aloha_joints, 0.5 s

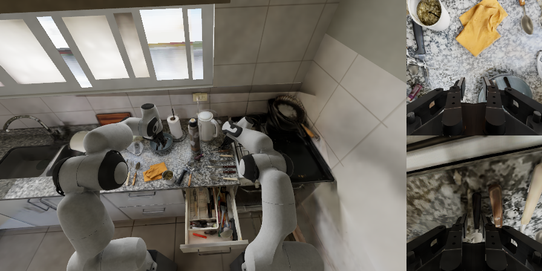R joints 1 58 5 -73 31 131 34, 753 -170 223, 5 46 -88, -99 12 0, 22. L joints 10 22 -15 -105 7 126 147, 637 266 389, 0 0 -100, 34 94 0, 29. Camera -67 -49 1268, 67 3 -75, 1 -100 -3
[0.167, 0.391, -0.253, -1.832, 0.119, 2.207, 2.570, 0.35, 0.010, 1.009, 0.089, -1.274, 0.549, 2.285, 0.595, 0.26]

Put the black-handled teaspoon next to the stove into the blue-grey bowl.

[0.167, 0.391, -0.253, -1.832, 0.119, 2.207, 2.570, 0.35, 0.009, 1.004, 0.090, -1.285, 0.551, 2.292, 0.591, 0.00]
